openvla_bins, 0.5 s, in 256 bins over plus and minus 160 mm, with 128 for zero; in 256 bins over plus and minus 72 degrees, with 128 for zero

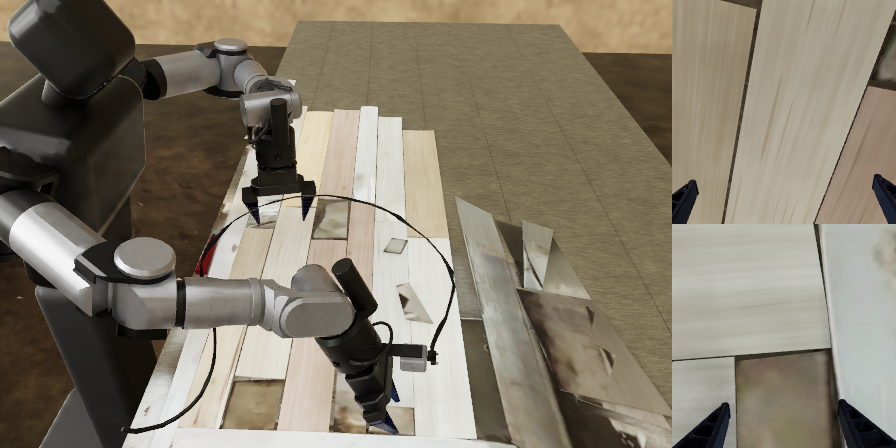R 104 331 989, 50 73 46, -12 59 -80, 63. L -129 -13 1335, 1 81 59, 98 -11 14, 103. Camera 875, -1 -81 -59

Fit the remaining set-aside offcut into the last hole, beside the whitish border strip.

110 90 101 128 128 128 253 128 128 128 128 128 128 254
